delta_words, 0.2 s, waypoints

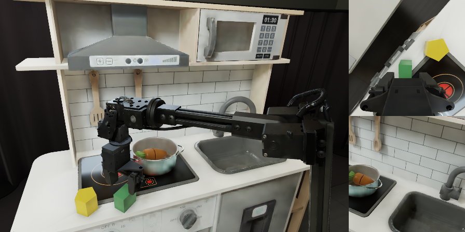R -92 295 363, 0 100 0, -88 -1 48, 45. Camera 351, 1 38 93, 100 -3 0

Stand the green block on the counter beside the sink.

R right 1 down 14 near 1 tipaway 0 open 5
